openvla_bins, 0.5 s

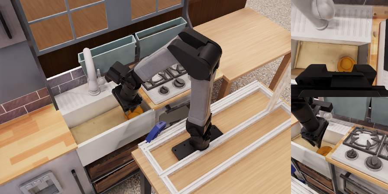R -66 62 1056, -25 39 88, 81 -42 42, 25. Camera 812, 0 -66 -75

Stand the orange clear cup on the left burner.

123 145 153 128 133 135 88
